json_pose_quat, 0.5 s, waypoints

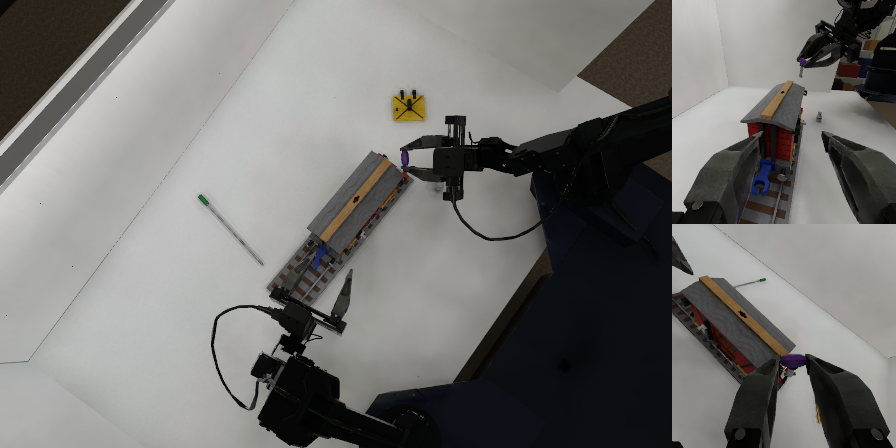R 285 -113 205, 79 34 -50, 55 -75 36, 26. L 284 130 145, 16 -98 -8, -99 -17 4, 69. Camera 177 251 1280, 13 -17 -98, -80 -60 0
{"right": {"position": [0.285, -0.113, 0.205], "rotation": [0.007, 0.792, 0.355, 0.498], "gripper": 0.026}, "left": {"position": [0.284, 0.130, 0.145], "rotation": [0.451, 0.570, -0.463, 0.508], "gripper": 0.069}}

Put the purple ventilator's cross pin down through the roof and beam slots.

{"right": {"position": [0.314, -0.011, 0.237], "rotation": [0.018, 0.834, 0.072, 0.546], "gripper": 0.000}}
